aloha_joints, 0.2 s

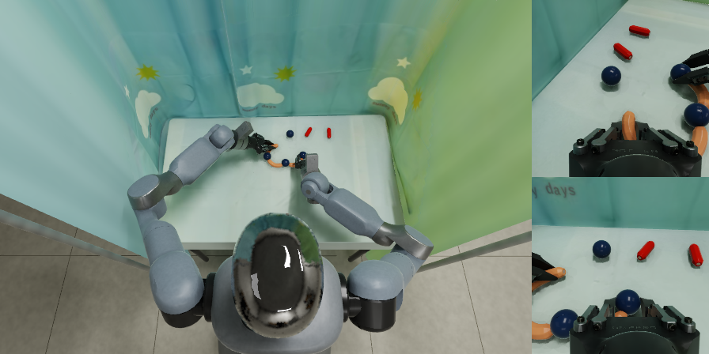R joints -29 54 -28 98 74 -24 52, 592 -125 18, 75 5 -66, 7 -100 0, 34. L joints -3 -61 53 -60 -46 20 36, 639 1 15, 27 -66 -70, -92 -38 0, 19. Camera -33 7 1215, 40 2 -92, 1 -100 -2
[-0.054, -1.062, 0.918, -1.050, -0.807, 0.347, 0.620, 0.18, -0.506, 0.946, -0.485, 1.709, 1.298, -0.415, 0.902, 0.33]

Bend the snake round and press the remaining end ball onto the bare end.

[-0.054, -1.062, 0.918, -1.050, -0.807, 0.347, 0.620, 0.00, -0.466, 0.903, -0.520, 1.692, 1.295, -0.427, 0.792, 0.00]
